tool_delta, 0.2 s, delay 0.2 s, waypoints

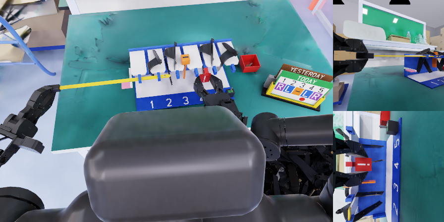R 144 669 518, -15 30 94, -99 0 -15, 41. L -401 633 437, 36 0 93, 0 100 0, 18. Camera 775, 0 87 50, 100 0 0

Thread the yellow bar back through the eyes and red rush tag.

R500499501500500500459 L539499522500500501482
